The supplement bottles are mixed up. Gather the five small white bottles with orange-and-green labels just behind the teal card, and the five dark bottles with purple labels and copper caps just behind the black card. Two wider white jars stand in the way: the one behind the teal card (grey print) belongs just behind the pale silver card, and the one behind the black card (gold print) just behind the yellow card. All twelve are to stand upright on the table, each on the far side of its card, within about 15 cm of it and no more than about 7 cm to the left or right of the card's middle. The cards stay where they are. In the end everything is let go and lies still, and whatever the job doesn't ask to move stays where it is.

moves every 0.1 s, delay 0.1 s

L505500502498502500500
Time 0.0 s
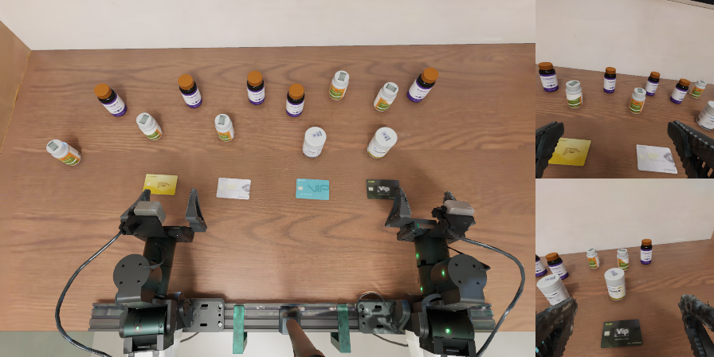C571 R576653299511514598599506488094 L446651302506513599599489495094

L511500505496504501500
L525499512491509503500
L536493517490512504500
L550486525488515506495
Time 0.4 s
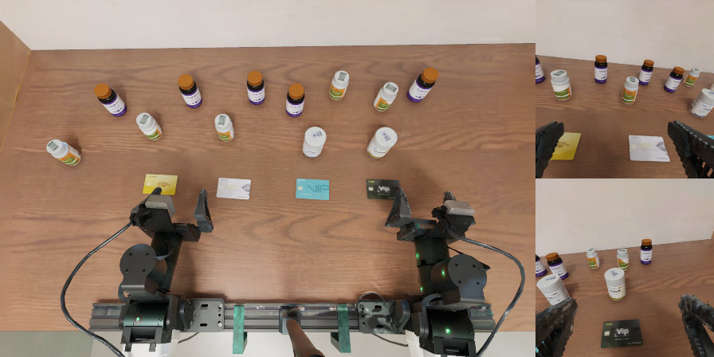C571 R576653299511514598599506488094 L454656305517526595598489485094

L559483531487517508495
L566484536487517509493
L568483538489516509495
L570483539491516509500
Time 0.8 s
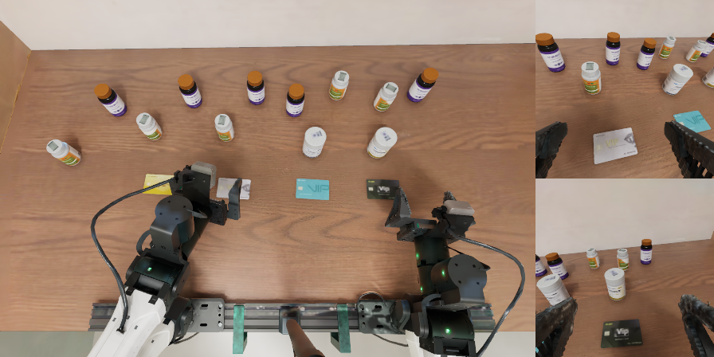C571 R576653299511514598599506488094 L476657315534549580594492466085

L571485539492515509500
L573489539493515509500
L574493539494515509500
L571499537496514509500
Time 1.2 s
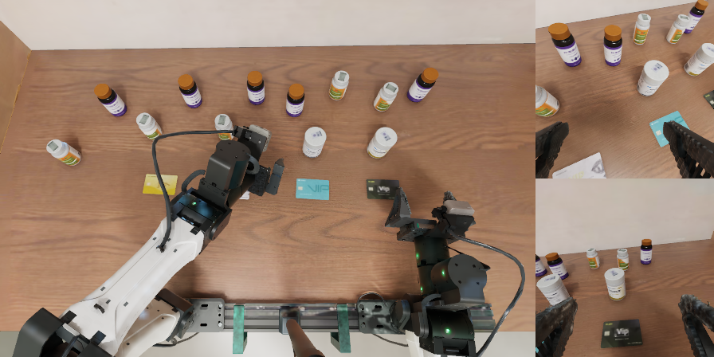C571 R576653299511514598599506488094 L499657328540564565587495451085

L569503535496513508500
L558508529498511506500
L549510525499509504500
L532510516500507503500
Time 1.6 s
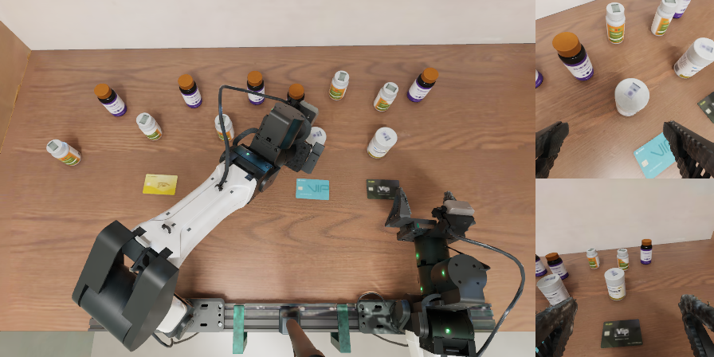C571 R576653299511514598599506488094 L518662338541572555581498442085

L522509511501505501500
L513502507502504500500
L511496506503503499500
L511492506503503498500
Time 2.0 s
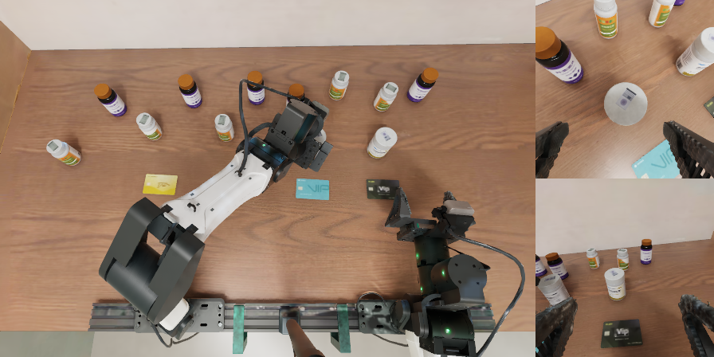C571 R576653299511514598599506488094 L520667340540575553580499440085

L511491506503502498500
L511491506503502498500
L511491506503502498500
L509493504503502498500
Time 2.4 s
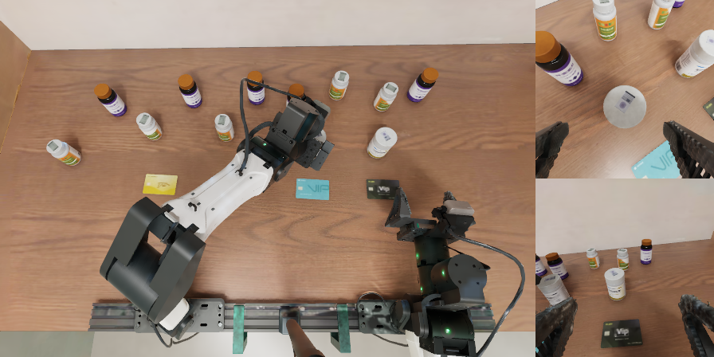C571 R576653299511514598599506488094 L522665341541573554580499440085

L505497502
L502500501
hold
hold
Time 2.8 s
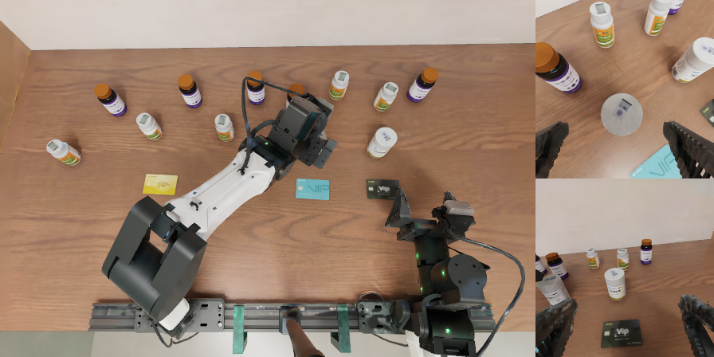C571 R576653299511514598599506488094 L523665341543573554579500438085

hold
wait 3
L503506502
L506513503
L510527506
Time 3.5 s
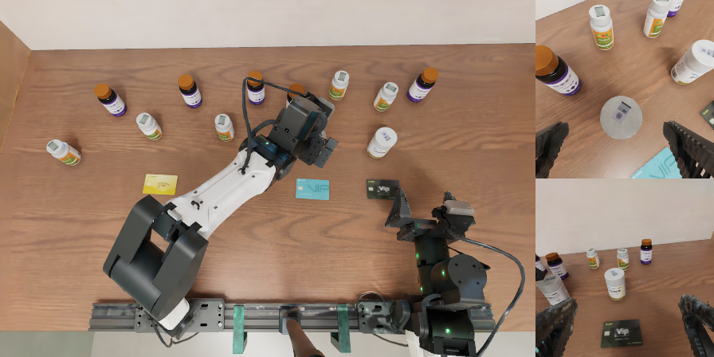C571 R576653299511514598599506488094 L524665342544571555579500438085

L511538508
L508535507
L505527505498499502500
L503511504
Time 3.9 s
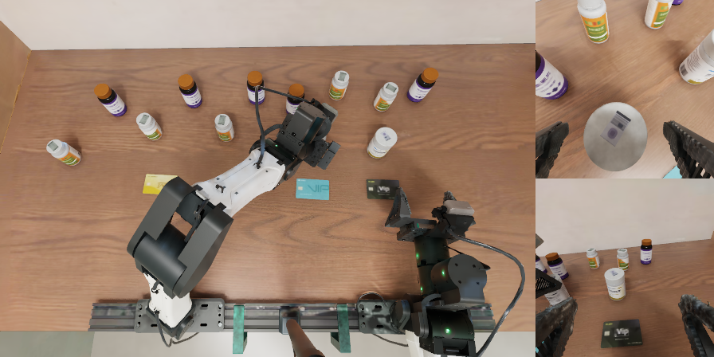C571 R576653299511514598599506488094 L527677345543573553578500438085

L502502503
hold
hold
hold
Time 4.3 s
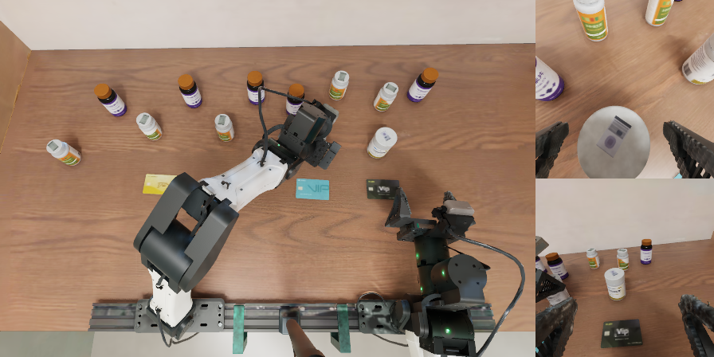C571 R576653299511514598599506488094 L528677345544572554578500437085

hold
L499501500499499500460
L499501500499499500460
L499501500500499500460
L499501500499499500460
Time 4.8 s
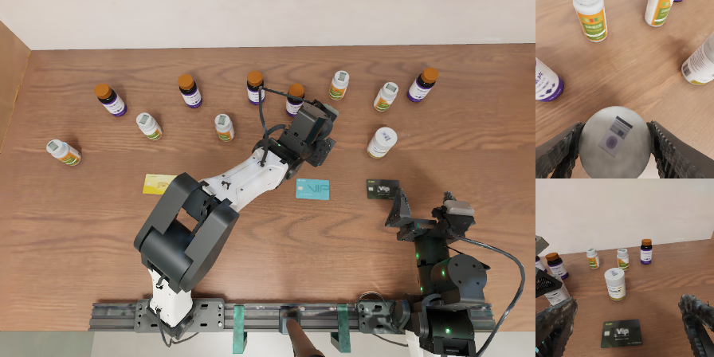C571 R576653299511514598599506488094 L528677345544572554578500437053

L499501500499499500460
L499501500499500500460
L500495501
L501489503
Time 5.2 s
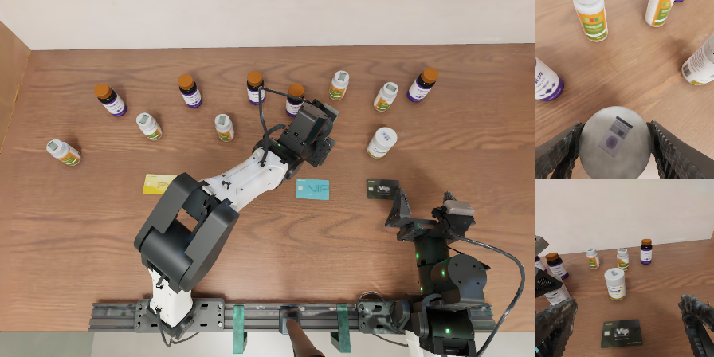C571 R576653299511514598599506488094 L528677345543573553578499438053

L491482501500498500490
L481475500501497499490
L459473495502493499490
L439467493503489498490
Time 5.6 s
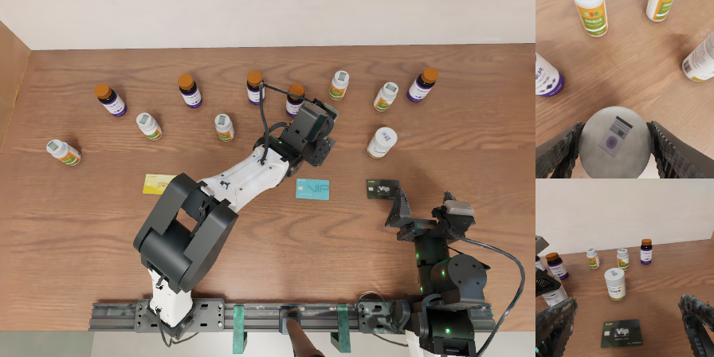C571 R576653299511514598599506488094 L525676344541575552579499439053

L420472492503485498490
L413480492503483499490
L412491490502483499490
L415497490502483499490
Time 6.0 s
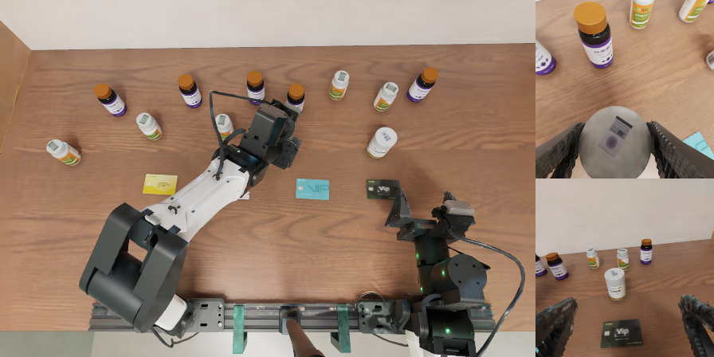C571 R576653299511514598599506488094 L499670340532574559588499453053

L427502489502485499490
L438505488502487500490
L458510489502491500490
L470513490502494500490
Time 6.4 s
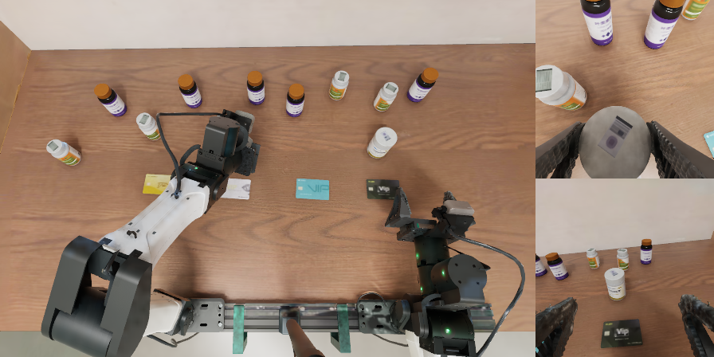C571 R576653299511514598599506488094 L478673338523573564595499468053

L483513494501497500490
L489511497
L493507499
L493509496
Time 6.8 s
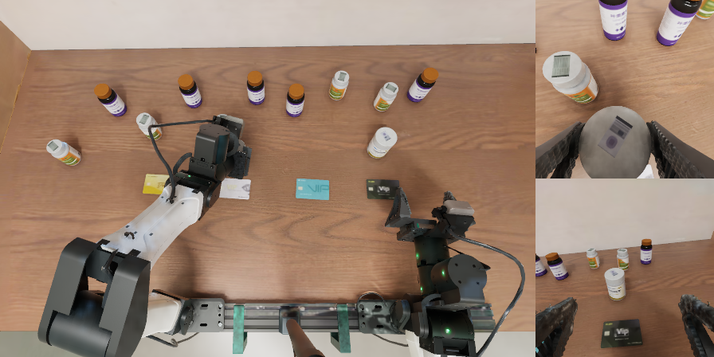C571 R576653299511514598599506488094 L476675338522571566595499470053

L492508495
L492506495
L492506495
L492506495
